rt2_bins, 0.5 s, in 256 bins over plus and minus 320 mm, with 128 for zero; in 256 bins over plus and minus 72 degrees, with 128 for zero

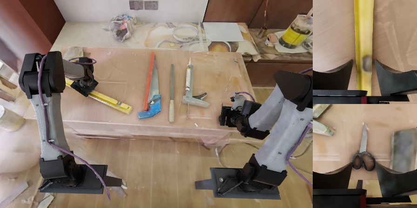R 303 -361 23, 68 -1 -74, -2 -100 0, 64. L 470 437 23, 24 54 -81, 91 -42 -1, 61. Camera -29 2 759, 49 2 -87, 2 -100 -1

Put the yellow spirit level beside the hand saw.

0 129 128 130 128 127 128 1 129 128 130 128 127 128 255
